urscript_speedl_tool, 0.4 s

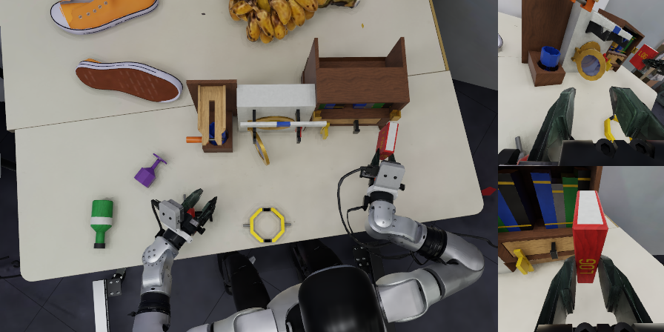R 310 962 222, 19 29 94, 98 -6 -18, 22. L -94 976 127, 58 16 80, 77 -42 -48, 41. Camera 1106, 0 98 20, 100 0 0

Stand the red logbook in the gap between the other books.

speedl(in_tool([0.034, -0.092, -0.011, 0.29, -0.09, -0.01]), a=5) # right
rq_move(242) # right
speedl(in_tool([0.000, 0.000, 0.000, 0.00, 0.00, 0.00]), a=5) # left
rq_move(126) # left
